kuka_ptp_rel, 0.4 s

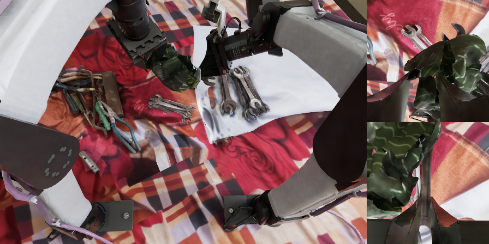R joints 4 113 84 -46 -58 -37, 375 -71 139, 8 85 -51, 79 -37 -49, 11. L joints -24 120 122 -85 -6 -56, 369 56 197, 16 5 -99, 54 -84 5, 36. Camera 104 -8 584, 27 -3 -96, -4 -100 2

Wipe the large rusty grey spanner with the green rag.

R: PTP_REL {A1 0.07, A2 -0.03, A3 -0.12, A4 0.06, A5 -0.31, A6 0.16}
R: GRIP(0.0)
L: PTP_REL {A1 0.10, A2 0.03, A3 -0.02, A4 0.04, A5 0.03, A6 0.10}
L: GRIP(16.0)
